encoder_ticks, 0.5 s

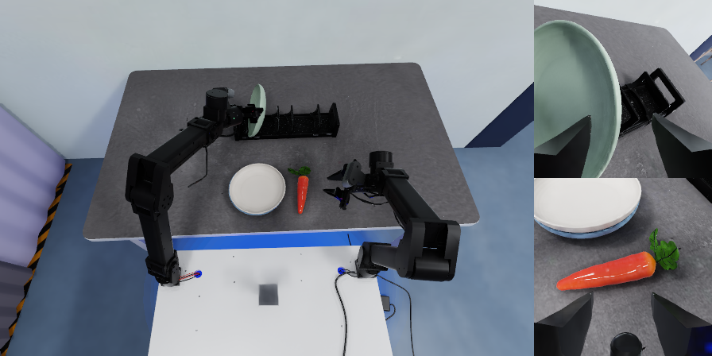R joints -5 71 36 -34 -48 -63, 251 -206 106, 32 71 -63, 91 -41 0, 46. L joints -23 113 86 0 23 -22, 500 22 195, 60 -69 -41, -48 -72 50, 47. Camera -159 1 930, 47 -1 -88, -4 -100 -1
1987,2859,2463,1664,1502,1327,46,1790,3331,3029,2048,2314,1802,47

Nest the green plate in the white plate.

1988,2859,2463,1665,1502,1328,47,1773,3399,3096,2051,2287,1805,0
